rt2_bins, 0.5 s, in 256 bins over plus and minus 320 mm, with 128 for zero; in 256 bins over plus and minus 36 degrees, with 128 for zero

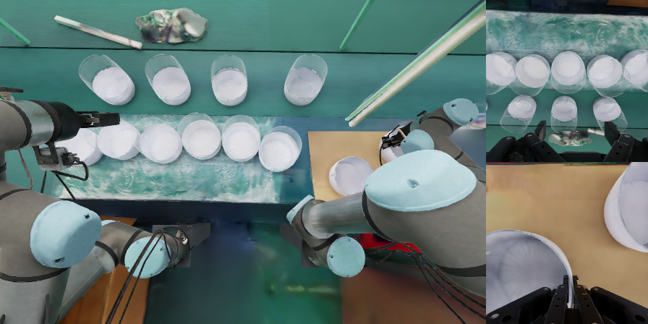R 398 -584 81, 0 0 -100, 0 100 0, 7. L 368 368 429, 48 0 -88, 0 100 0, 88. Camera 140 8 910, 23 0 -97, 0 -100 0

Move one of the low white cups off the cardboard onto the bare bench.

0 136 104 130 128 128 128 255 128 128 128 128 128 128 0
